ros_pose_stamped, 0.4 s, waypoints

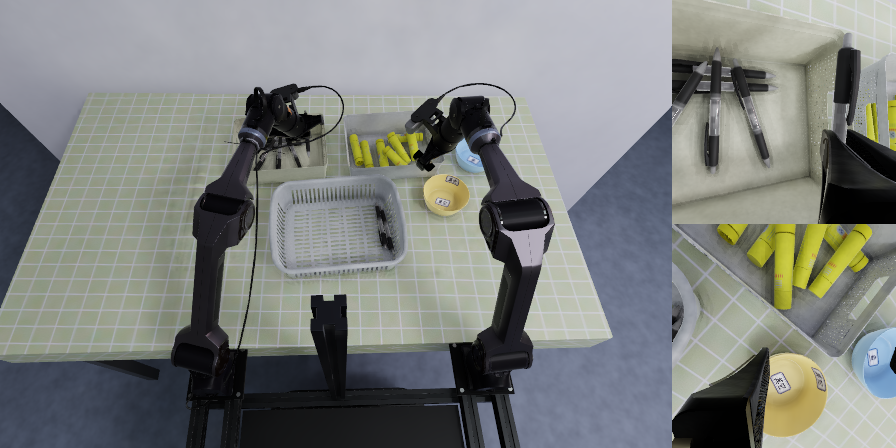R 488 -222 135, 32 4 -95, 67 -72 19, 99. L 569 108 117, 42 -28 -86, 1 -95 32, 9. Camera -138 14 894, 48 2 -87, 0 -100 -2
right_pose: {position: {x: 0.4878, y: -0.2220, z: 0.1355}, orientation: {x: 0.913, y: 0.373, z: 0.158, w: 0.042}}
right_gripper: {position: 0.0988}
left_pose: {position: {x: 0.5691, y: 0.1083, z: 0.1170}, orientation: {x: 0.964, y: 0.040, z: 0.214, w: 0.155}}
left_gripper: {position: 0.0090}

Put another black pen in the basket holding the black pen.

right_pose: {position: {x: 0.4876, y: -0.2219, z: 0.1354}, orientation: {x: 0.913, y: 0.373, z: 0.158, w: 0.042}}
right_gripper: {position: 0.0998}
left_pose: {position: {x: 0.5862, y: 0.1165, z: 0.0543}, orientation: {x: 0.965, y: 0.058, z: 0.201, w: 0.159}}
left_gripper: {position: 0.0000}
